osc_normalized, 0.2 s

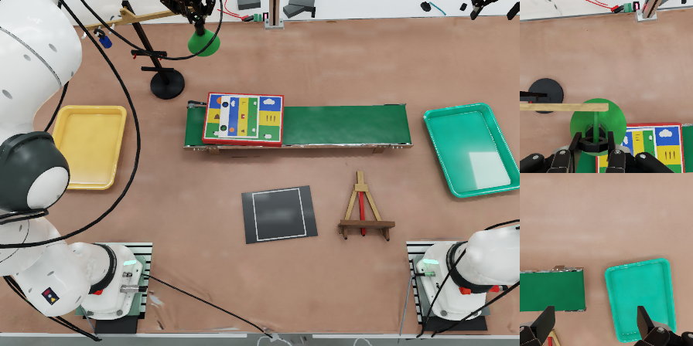R 587 -542 409, -4 0 -100, -4 -100 0, 88. L 615 212 408, 21 -3 -98, -10 -100 1, 31. Camera -39 29 1042, 32 3 -95, -1 -100 -3

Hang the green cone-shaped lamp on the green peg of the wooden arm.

[0.000, 0.000, 0.000, 0.000, 0.000, 0.000, -0.99, -0.003, -0.001, -0.065, 0.000, 0.000, 0.000, 1.00]
